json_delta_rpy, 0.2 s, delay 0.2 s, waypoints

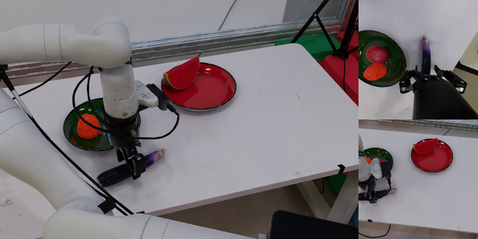R 310 182 27, 0 0 -100, -63 -78 0, 71. Camera -278 -113 813, 70 19 -69, 26 -97 0

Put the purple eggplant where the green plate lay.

{"arm": {"position": {"x": -0.8, "y": 0.3, "z": -6.8}, "rotation": {"roll": -0.1, "pitch": 0.2, "yaw": 0.0}, "grip": 0.22}}
